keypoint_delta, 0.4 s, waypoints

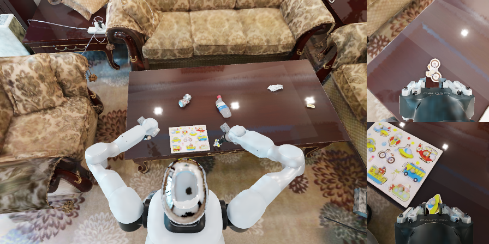R 238 1372 628, -22 94 27, 79 1 61, 29. L -272 1375 665, -23 95 21, 69 0 73, 30. Camera 1929, -1 87 50, 100 1 0

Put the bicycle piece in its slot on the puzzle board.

R522501522500502446465501484 L500500500503500503497500497
